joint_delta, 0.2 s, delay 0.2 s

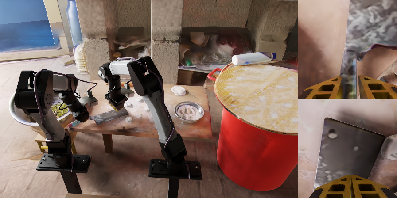R joints 43 124 100 -66 0 83, 299 54 48, -1 -1 -100, -64 -77 1, 0. L joints 4 76 38 -42 14 49, 232 206 38, 19 -23 -95, -73 -69 2, 16. Camera -612 -173 839, 78 6 -62, 7 -100 -1

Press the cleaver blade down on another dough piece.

R499514457564500499500 L498510484532488498484
